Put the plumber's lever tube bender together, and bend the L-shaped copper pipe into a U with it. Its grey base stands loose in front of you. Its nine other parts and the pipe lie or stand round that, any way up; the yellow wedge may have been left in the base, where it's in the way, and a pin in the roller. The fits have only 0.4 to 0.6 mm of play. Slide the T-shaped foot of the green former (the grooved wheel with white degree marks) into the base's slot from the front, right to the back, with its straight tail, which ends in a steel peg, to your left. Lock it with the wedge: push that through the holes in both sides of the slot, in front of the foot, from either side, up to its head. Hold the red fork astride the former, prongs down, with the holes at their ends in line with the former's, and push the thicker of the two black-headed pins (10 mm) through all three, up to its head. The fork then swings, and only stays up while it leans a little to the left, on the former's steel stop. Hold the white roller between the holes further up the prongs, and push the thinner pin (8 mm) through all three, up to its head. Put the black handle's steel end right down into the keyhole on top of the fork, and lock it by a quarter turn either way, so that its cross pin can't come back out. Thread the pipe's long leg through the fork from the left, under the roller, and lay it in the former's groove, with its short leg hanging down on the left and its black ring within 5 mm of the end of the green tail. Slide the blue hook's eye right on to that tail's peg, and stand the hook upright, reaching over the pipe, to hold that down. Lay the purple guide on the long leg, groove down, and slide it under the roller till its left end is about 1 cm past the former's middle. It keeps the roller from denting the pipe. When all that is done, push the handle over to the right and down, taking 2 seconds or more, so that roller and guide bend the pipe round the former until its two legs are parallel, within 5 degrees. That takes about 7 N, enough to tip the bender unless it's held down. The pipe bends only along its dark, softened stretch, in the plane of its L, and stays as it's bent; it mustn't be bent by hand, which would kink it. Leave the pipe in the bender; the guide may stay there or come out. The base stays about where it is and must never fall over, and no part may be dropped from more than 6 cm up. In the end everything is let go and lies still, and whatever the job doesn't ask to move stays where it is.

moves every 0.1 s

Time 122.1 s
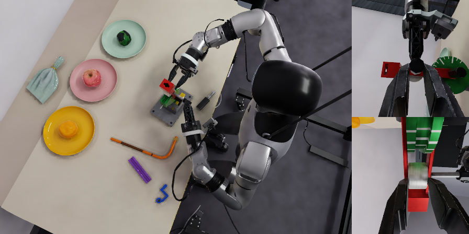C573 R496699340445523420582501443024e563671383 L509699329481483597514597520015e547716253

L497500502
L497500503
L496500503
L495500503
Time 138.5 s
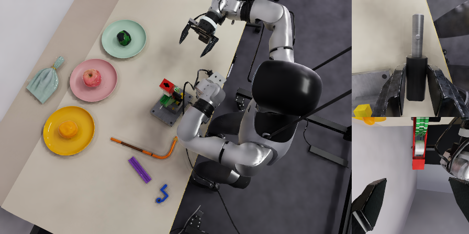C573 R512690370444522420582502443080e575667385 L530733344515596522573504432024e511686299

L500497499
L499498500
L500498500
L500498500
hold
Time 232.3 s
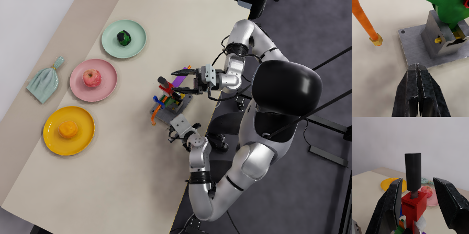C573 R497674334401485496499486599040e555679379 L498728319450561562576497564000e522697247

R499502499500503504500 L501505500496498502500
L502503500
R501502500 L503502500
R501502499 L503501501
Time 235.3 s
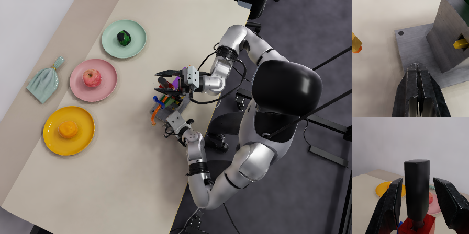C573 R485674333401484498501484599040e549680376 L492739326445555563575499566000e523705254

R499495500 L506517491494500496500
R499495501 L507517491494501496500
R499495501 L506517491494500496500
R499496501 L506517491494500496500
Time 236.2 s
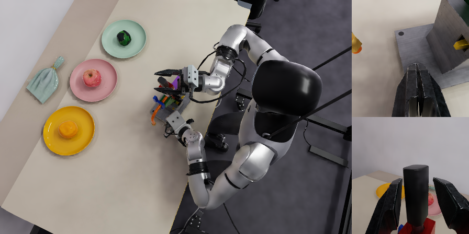C573 R484673334401484499501485599038e549679376 L492739326445555563575499566000e523705254

R503497510498501499492 L507517491494501496500
R507497514496500497495 L507517491494501495500
R511497515495499496500 L507516490494500496500
R513499517495499495500 L507517490494500496500
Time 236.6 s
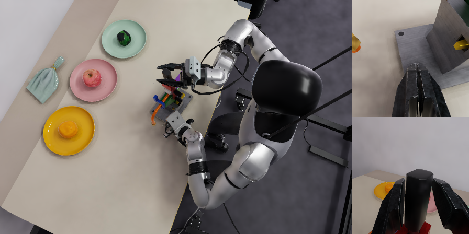C573 R487671340401487500502489599033e554677379 L492739326445555563575499566000e523705254

R514501517495499494500 L507517490494500496500
R515502517494499494500 L506517490493501496500
R515504516494499494500 L506516490493501496500
R514505516494499494505 L507517490493501496500
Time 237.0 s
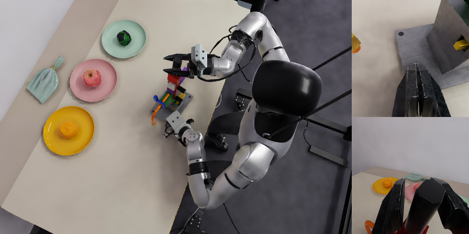C573 R492671347400493502503494600033e564674384 L492739326445555563575499566000e523705254

R514505516494499494505 L507517490494500495500
R514507517494499494506 L507517490494500495500
R514508516494499494500 L507517490494500496500
R514510516494499494500 L507517490494500495500
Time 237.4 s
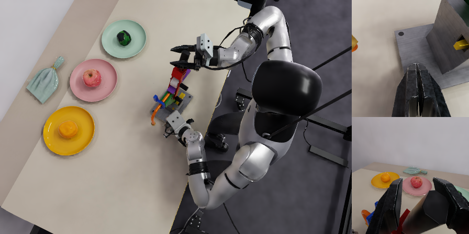C573 R496673354400499503503499600039e573671385 L492739326445555563575499566000e523705254

R514511516494499494500 L507517490494500495500
R513513516494499494500 L507517490493501496500
R513514517494500494500 L507517490493501495500
R513516519493502494500 L507517490493501495500
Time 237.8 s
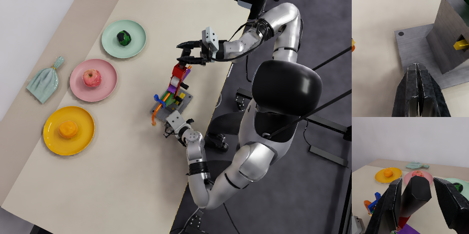C573 R501675358400503499499506600041e584666384 L492739326445555563575499566000e523705254

R513519522494504493500 L507517490494500495500
R513524526494505492500 L507517490494500496500
R513527528494506490500 L507517490494500496500
R513530529494507489500 L507517490493500496500
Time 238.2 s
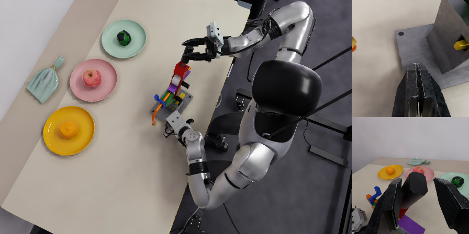C573 R505677362400506497497513599041e590661382 L492739326445555563575499566000e523705254

R513533530494508488500 L507517490493500496500
R513536530495508488500 L507517491493501496500
R513537529495508488500 L507517491494501496500
R514539529495508487500 L507517491494501495500
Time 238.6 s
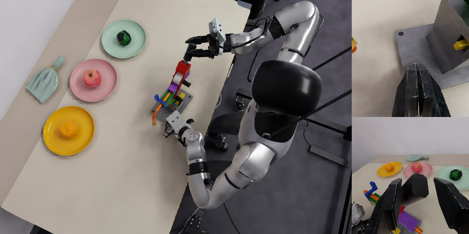C573 R508681367400508497498518598041e593659380 L492739326445555563575499566000e523705254

R514541529495509487500 L507516490494500496500
R514543528495509486507 L507517490494500496500
R515545527495509485507 L507517490494500496500
R516548526494508484505 L507517490493500496500
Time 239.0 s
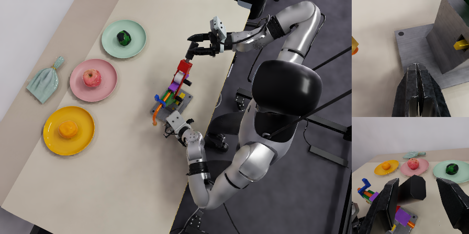C573 R510685371400510498501522598048e594659380 L492739326445555563575499566000e523705254

R516550525494508483500 L507517490493500496500
R517552524494509483500 L507517490493501495500
R517553522494509483500 L507517490493501495500
R517553520494508483500 L507517491494501495500
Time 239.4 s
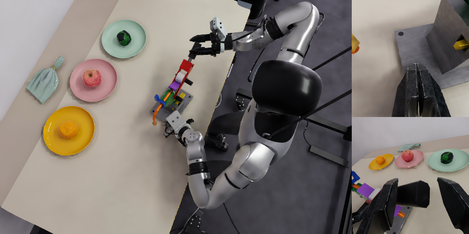C573 R512694377402517501506527596051e593660381 L492739326446555563575499566000e523705254

R516550517494507484500 L507517490494500496500
R515550515493507485500 L507517490494500496500
R516554514493507484500 L507517490494500496500
R516553512493507484500 L507517490493500496500
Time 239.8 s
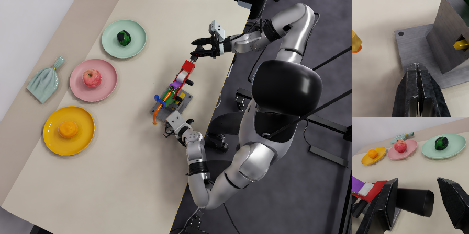C573 R514705380403525504512533594051e592664382 L492739326445555563575499566000e523705254

R515550509494506485500 L507517490493500496500
R514547506494505486500 L507517491493501495500
R514547504493505486500 L507517490493501495500
R514546502493505486500 L508517491494501495500
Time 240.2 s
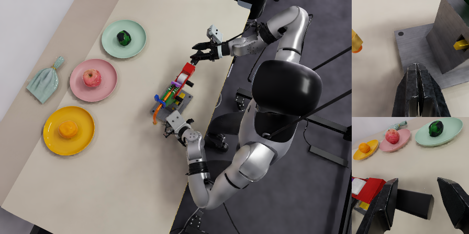C573 R514714382405531506518537591051e590669384 L492739326446555563575499566000e523705254

R514546501493505486500 L508517490494500496500
R513547499494505486500 L507517490494500496500
R513546498494505486500 L507517490494500496500
R513538498495503488500 L507517490493500496500
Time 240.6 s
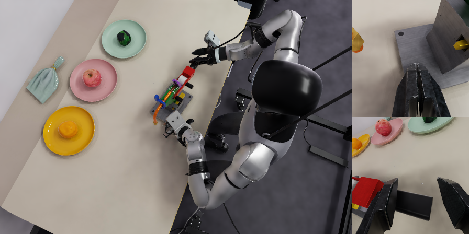C573 R514722382407537508524540588051e588674385 L492739326445555563575499566000e523705254

R513534497495502488500 L507517490494500496500
R514535496495502488500 L507517490494501496500
R514535495495503488500 L507517490494500496500
R514532495496503489500 L507517490493500496500
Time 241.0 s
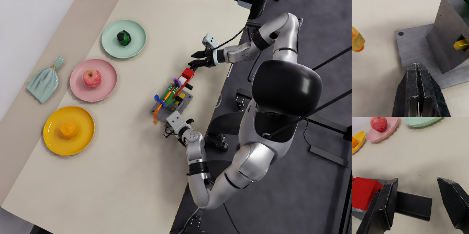C573 R514727381408539508526543587051e586677385 L492739326445555563575499566000e523705254

R514530495496502489500 L507517490493500496500
R514530494496501489500 L507517490493501495500
R514530494496501489500e504511498 L507517490493500495500
R514531493496501489500e505512498 L507517491493500495500
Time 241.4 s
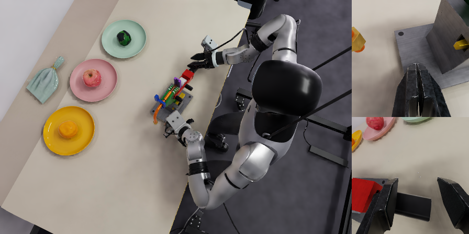C573 R514730381410541510530545584051e586680385 L492739326446555563575499566000e523705254

R513527494497501489500 L507518490494500495500
R513524494498500489500 L507518490494501496500
R514521494498499491500 L508517491494501496500
R514520494498499492500 L507517490493501496500
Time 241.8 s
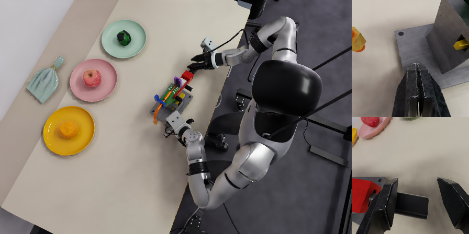C573 R514732381411544510532545584051e586681385 L492739326445555563575499566000e523705254

R514520494498499492500 L507517490493500496500
R514520494498499492500 L507517490494500496500
R514520494498499491500 L507517490494500496500
R514519494498499491500 L507517491494501496500
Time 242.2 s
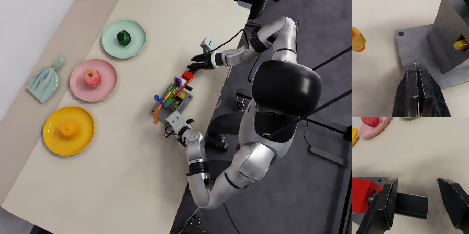C573 R514732381411544510532545584051e586681384 L492739326445555563575499566000e523705254

R514519494498499491500 L507517490493501496500
R514519494498499492500 L507517490493500496500
R514519494498499492500 L507517490493500496500
R514519494498499492500 L507517490493500496500
R513519494498499492500 L507517491493501495500
R514519494498499492500 L507517490493501495500
R514519494498499492500 L507517491494500495500
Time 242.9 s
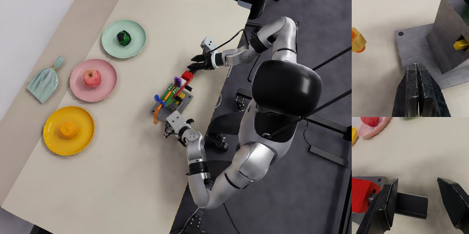C573 R514732381411544510532545584051e586681384 L492739326445555563575499566000e523705254

R514519494498499492500 L507517490494500495500
R513518494498499492500 L507517490494500495500
R511513495498499493500 L507513492495500496500
R509508496499499494500 L506509493496500497500
R506500497499500497500 L504504495497500498500
R502492498499500500500 L504499497499500498500
